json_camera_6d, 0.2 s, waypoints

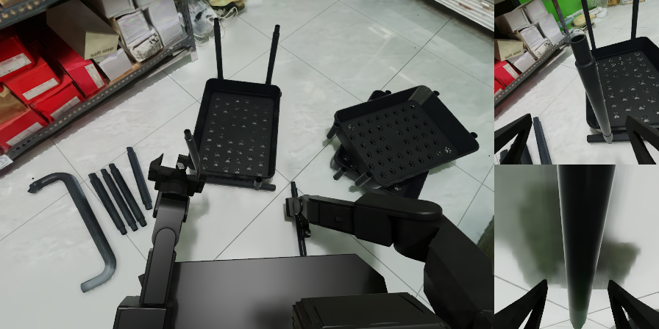R 195 168 963, -4 23 97, -100 3 -5, 64. L -188 -8 703, -5 -70 71, 93 22 29, 99. Camera 951, 4 -43 -90
{"right": {"position": [0.195, 0.168, 0.963], "rotation": [0.045, 0.972, -0.232, -0.998, 0.034, -0.050], "gripper": 0.064}, "left": {"position": [-0.188, -0.008, 0.703], "rotation": [0.358, -0.680, -0.640, 0.932, 0.221, 0.287], "gripper": 0.099}}

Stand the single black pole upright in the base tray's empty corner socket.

{"right": {"position": [0.195, 0.168, 0.963], "rotation": [0.045, 0.972, -0.232, -0.998, 0.034, -0.050], "gripper": 0.064}, "left": {"position": [-0.187, -0.009, 0.702], "rotation": [0.357, -0.680, -0.641, 0.932, 0.220, 0.286], "gripper": 0.099}}
